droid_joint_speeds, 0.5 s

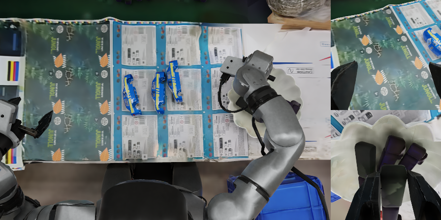R joints -81 -56 86 22 13 58 67, 305 -283 97, -7 -26 -96, 87 -49 7, 29. L joints 2 51 53 -40 -8 82 -74, 228 279 198, 73 -33 -60, -37 -93 6, 80. Camera 143 3 872, 12 -5 -99, 0 -100 5

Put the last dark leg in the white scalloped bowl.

[0.00, 0.00, 0.00, 0.01, 0.00, 0.00, 0.00, 1.00, 0.00, 0.00, 0.00, 0.00, 0.00, 0.00, 0.00, 0.00]
